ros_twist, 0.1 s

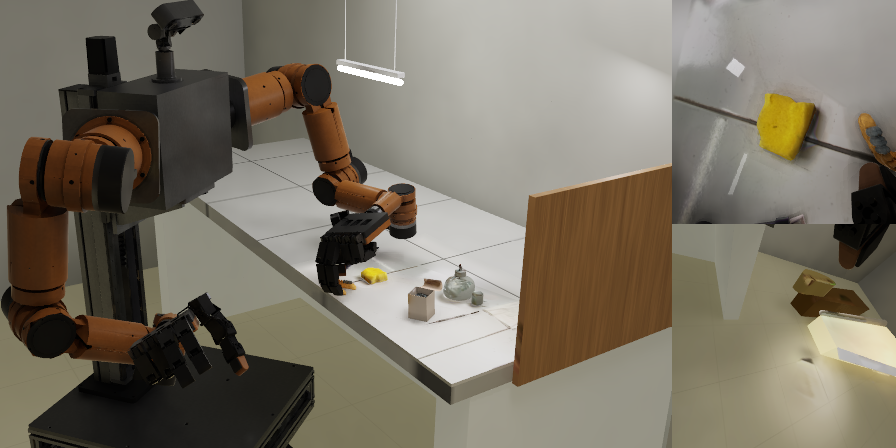R 335 -547 119, 77 0 -64, 1 100 0, 150, tips -94 -46 167, -184 -207 115, -160 -231 111, -37 -90 42, -19 -109 34. L 325 124 33, 1 4 -100, 35 -94 -4, 87, tips -97 65 156, -129 156 153, -104 176 151, -37 91 43, -18 109 35. Camera 949 -1612 854, -33 88 -34, 94 35 0

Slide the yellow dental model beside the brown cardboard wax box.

right_twist: {linear: {x: 0.000, y: 0.000, z: 0.000}, angular: {x: 0.00, y: 0.00, z: 0.00}}
right_gripper: {position: 0.150}
right_thumb: {thumb_x: 0.000, thumb_y: 0.000, thumb_z: 0.000}
right_index: {index_x: 0.000, index_y: 0.000, index_z: 0.000}
right_middle: {middle_x: 0.000, middle_y: 0.000, middle_z: 0.000}
right_ring: {ring_x: 0.000, ring_y: 0.000, ring_z: 0.000}
right_little: {little_x: 0.000, little_y: 0.000, little_z: 0.000}
left_twist: {linear: {x: -0.006, y: -0.001, z: -0.009}, angular: {x: 0.00, y: 0.00, z: 0.00}}
left_gripper: {position: 0.087}
left_thumb: {thumb_x: 0.000, thumb_y: 0.000, thumb_z: 0.000}
left_index: {index_x: 0.000, index_y: 0.000, index_z: 0.000}
left_middle: {middle_x: 0.000, middle_y: 0.000, middle_z: 0.000}
left_ring: {ring_x: 0.000, ring_y: 0.000, ring_z: 0.000}
left_little: {little_x: 0.000, little_y: 0.000, little_z: 0.000}
